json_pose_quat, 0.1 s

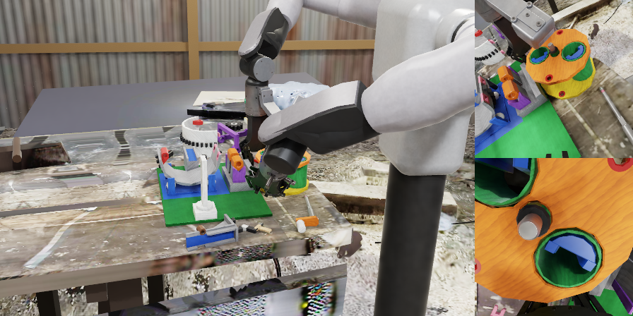R 358 -141 19, 0 -2 -100, 93 37 -1, 23. L 369 113 61, 6 -73 -68, -88 29 -38, 13. Camera 489 1137 531, -6 -93 -36, -100 6 0
{"right": {"position": [0.358, -0.141, 0.019], "rotation": [0.007, 0.561, 0.828, -0.010], "gripper": 0.023}, "left": {"position": [0.369, 0.113, 0.061], "rotation": [0.180, 0.480, -0.782, 0.356], "gripper": 0.013}}

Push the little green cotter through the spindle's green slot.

{"right": {"position": [0.358, -0.145, 0.016], "rotation": [0.007, 0.559, 0.829, -0.010], "gripper": 0.022}, "left": {"position": [0.370, 0.113, 0.061], "rotation": [0.180, 0.479, -0.782, 0.355], "gripper": 0.012}}
